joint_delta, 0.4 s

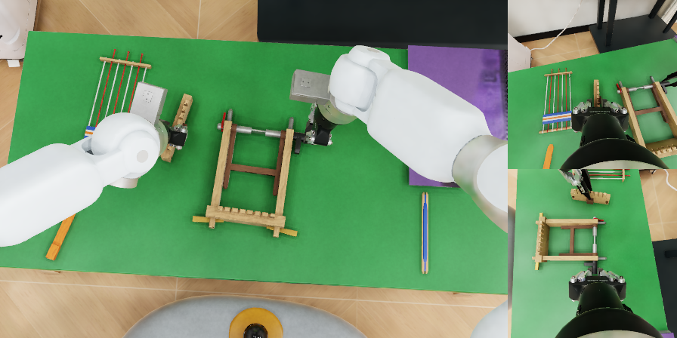R joints 20 75 -101 58 57 -22 -41, 563 -70 277, -1 20 -98, 100 -6 -2, 16. L joints 4 -44 60 -90 -107 32 -40, 558 182 289, 42 -10 -90, -22 -98 0, 29. Camera 172 -2 1461, 26 2 -97, 9 -100 0

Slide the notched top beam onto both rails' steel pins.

R500500500500500500500484 L488500517500495494503497
